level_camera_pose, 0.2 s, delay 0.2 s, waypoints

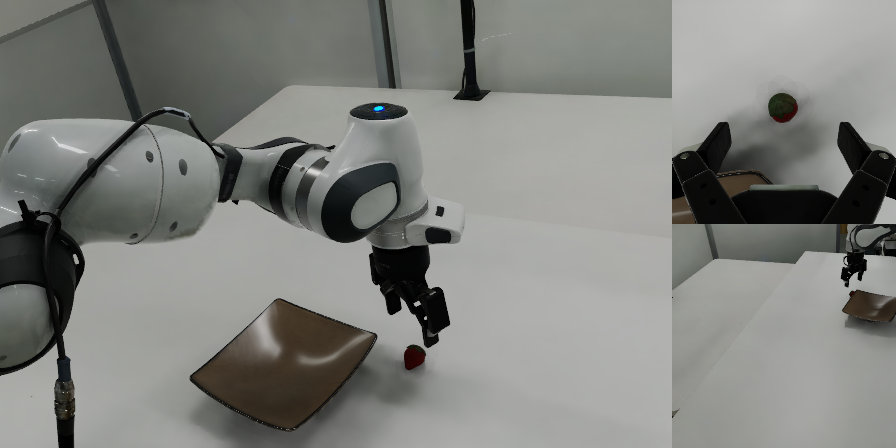R -2 669 754, 1 100 1, 50 0 -87, 90. Camera 739, -9 53 84, 99 17 0
R500667439501600501550500413090

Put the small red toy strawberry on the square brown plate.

R499676439501600500551500414090
